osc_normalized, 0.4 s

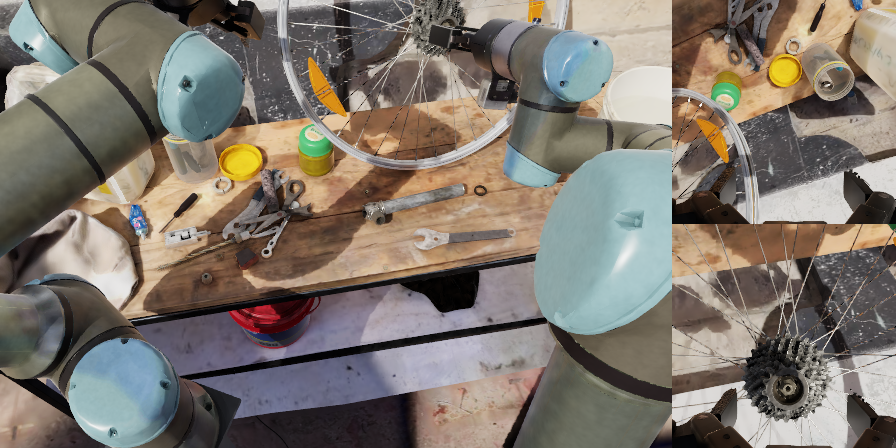R 688 59 308, 72 54 -44, -49 84 23, 88. L 452 372 396, 54 19 -82, -14 98 13, 88. Camera -97 1 841, 54 19 -82, 33 -94 0

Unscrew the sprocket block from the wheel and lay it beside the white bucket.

[0.000, 0.000, 0.000, 0.000, 0.000, 0.000, -1.00, 0.569, -0.174, -0.163, 0.278, -0.399, 0.267, -1.00]
